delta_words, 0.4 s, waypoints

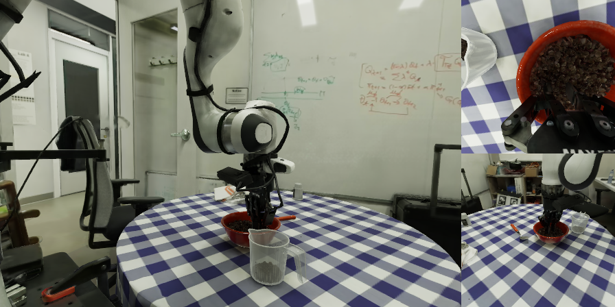R 81 270 628, 1 100 0, -39 1 92, 31. Camera 298, 0 9 100, 100 -2 0

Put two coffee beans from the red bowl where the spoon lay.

R left 7 up 3 near 2 tipleft 1 close 31
